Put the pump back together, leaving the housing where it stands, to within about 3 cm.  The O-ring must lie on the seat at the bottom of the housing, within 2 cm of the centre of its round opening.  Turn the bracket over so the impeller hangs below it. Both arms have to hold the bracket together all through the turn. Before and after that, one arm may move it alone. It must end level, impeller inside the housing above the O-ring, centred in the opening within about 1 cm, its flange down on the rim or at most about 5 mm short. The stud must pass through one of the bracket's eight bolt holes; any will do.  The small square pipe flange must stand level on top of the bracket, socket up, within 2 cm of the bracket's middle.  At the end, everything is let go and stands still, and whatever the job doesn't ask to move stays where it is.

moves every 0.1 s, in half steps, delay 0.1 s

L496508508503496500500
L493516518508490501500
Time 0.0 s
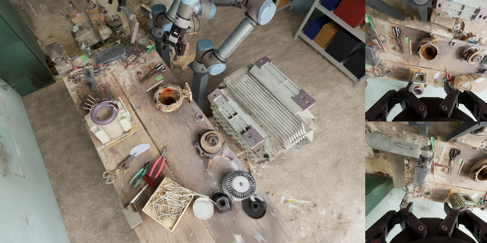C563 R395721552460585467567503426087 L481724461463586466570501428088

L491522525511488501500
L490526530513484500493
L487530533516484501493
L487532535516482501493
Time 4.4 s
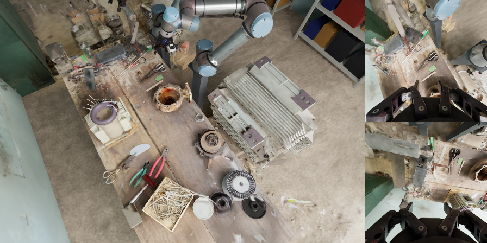C563 R395721552460585467567503426087 L465762503472596504596527508056

L487528533516484501491
L486530534516484501491
L484532535516482501490
L485532537516482501495
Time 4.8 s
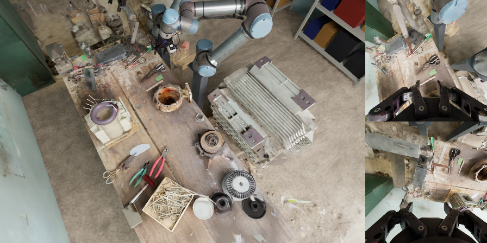C563 R395721552460585467567503426087 L463765506472596508595527516049

L487528533513484500500
L487528533516484501495
L487528533516484501495
L486530534516484501500
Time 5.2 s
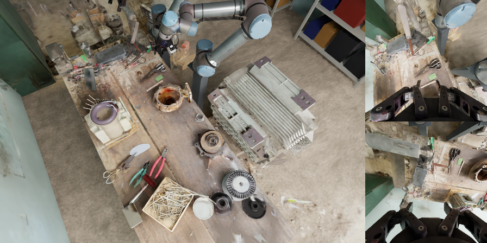C563 R395721552460585467567503426087 L461769510471595512594526524046

L486532534516482501490
L485532537516482501500
L487528533513484500500
L487528533513484500495
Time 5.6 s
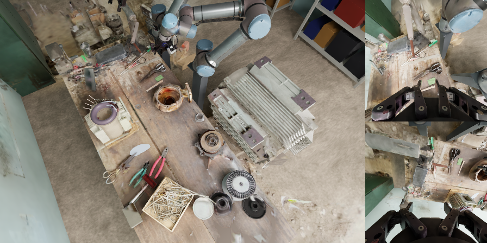C563 R395721552460585467567503426087 L460773514469594516591524533040

L487528533516484501500
L486530534516482501500
L487532535516482501500
L485532537516482501500
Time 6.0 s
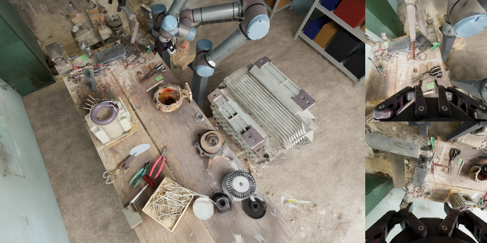C563 R395721552460585467567503426087 L458776518468593519589522540036

L487528533513484500500
L487528533514484499500
L487528533516484501500
L486530534516484501500
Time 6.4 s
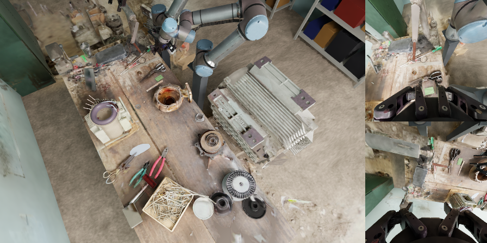C563 R395721552460585467567503426087 L457779522466591522586520548036

L487530535516482501500
L485532537516482501500
L487528533514484502500
L487528533514484502491
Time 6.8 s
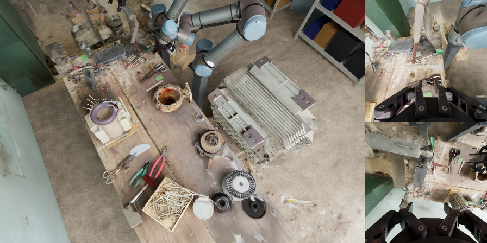C563 R395721552460585467567503426087 L455783526464590526582517555036

L487528533514484502491
L487530533516484501491
L486530534516482501490
L485532537516482501495
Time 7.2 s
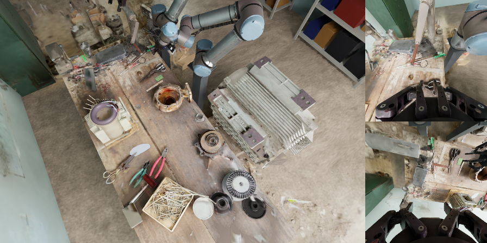C563 R395721552460585467567503426087 L453786530462588528578514561030

L487528533514484499500
L486528531513486500494
L485530529513486500494
L483532531513488500495
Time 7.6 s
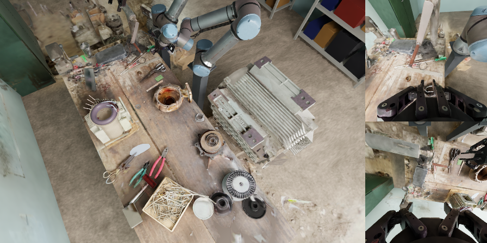C563 R395721552460585467567503426087 L452790534459586531573510567027

L482534532513488500490
L482534532510488500500
L482534532510488500500
L482534532510488500500
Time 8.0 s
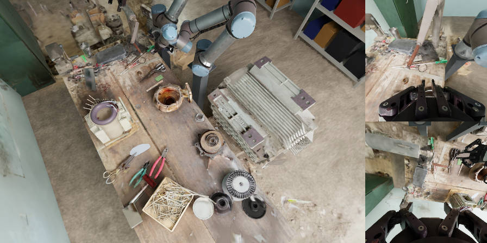C563 R395721552460585467567503426087 L449794538458584533569507572020

L484528525510490500504
L483530523508490501500
L481530525507492500500
L478532524506492501500
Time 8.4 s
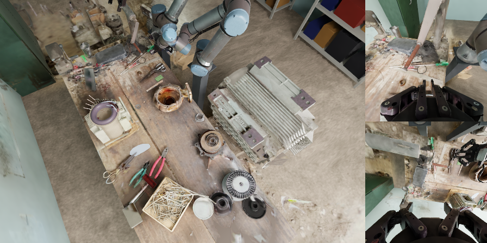C563 R395721552460585467567503426087 L447798541456583534566504575018

L477534526506494501500
L477536526506494501500
L477536526506494501500
L479532521506494501500
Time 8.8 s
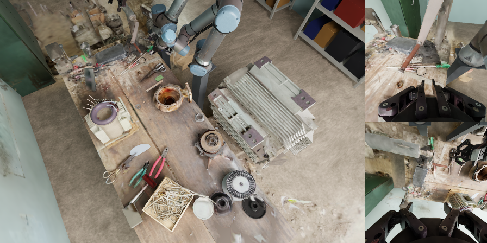C563 R395721552460585467567503426087 L445802544455582535564502577023

L479532521504496499500
L477532520
L476534521
L473536521503498500500
